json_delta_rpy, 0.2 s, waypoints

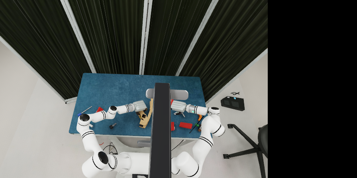R 395 -263 131, -26 10 -96, 40 92 -1, 44, tips -10 70 133, -8 135 140, -15 90 84, -33 89 79, -52 94 76. L 394 -5 102, -21 -14 -97, 53 -85 1, 36, tips -7 64 136, -5 122 143, 5 84 86, 23 85 82, 42 91 79. Camera -11 51 1268, 48 1 -88, 4 -100 1

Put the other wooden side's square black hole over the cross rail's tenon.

{"right": {"position": {"x": 0.1, "y": 0.0, "z": 0.1}, "rotation": {"roll": 0.0, "pitch": 0.4, "yaw": -0.3}, "grip": 0.48, "thumb": {"thumb_x": -0.1, "thumb_y": 0.6, "thumb_z": -0.1}, "index": {"index_x": 0.0, "index_y": -0.6, "index_z": -0.1}}, "left": {"position": {"x": -0.5, "y": -0.8, "z": -7.5}, "rotation": {"roll": -0.3, "pitch": 0.0, "yaw": -0.1}, "grip": 0.00, "thumb": {"thumb_x": 0.0, "thumb_y": -0.1, "thumb_z": 0.0}, "index": {"index_x": 0.0, "index_y": -0.2, "index_z": -0.1}, "middle": {"middle_x": 0.0, "middle_y": 0.0, "middle_z": 0.1}, "ring": {"ring_x": 0.0, "ring_y": 0.0, "ring_z": 0.1}}}
